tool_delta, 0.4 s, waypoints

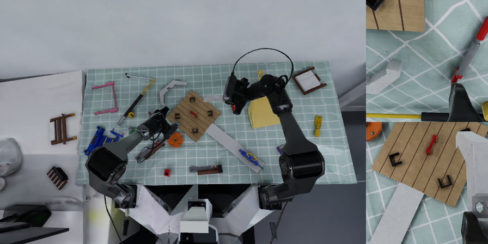R 129 858 359, -48 86 15, 27 -1 96, 16. L -191 990 328, -22 91 36, -69 11 -72, 28. Camera 1062, -6 95 30, 100 6 0

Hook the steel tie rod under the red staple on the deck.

R500499500500500500484 L498508516498495519501
